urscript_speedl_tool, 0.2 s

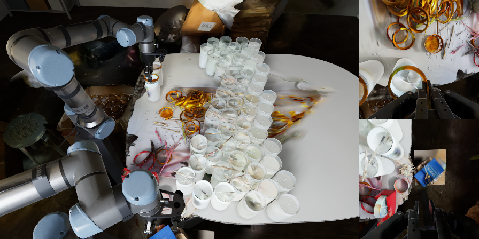R -84 778 153, 0 100 0, -10 0 -100, 26. L -165 853 864, -2 97 -26, -9 -26 -96, 7. Camera 1040, 0 82 57, 100 0 0

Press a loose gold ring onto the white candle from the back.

speedl(in_tool([0.000, 0.000, 0.000, 0.00, 0.00, 0.00]), a=5) # right
rq_move(178) # right
speedl(in_tool([0.002, 0.000, 0.027, 0.27, 0.01, 0.00]), a=5) # left
rq_move(255) # left
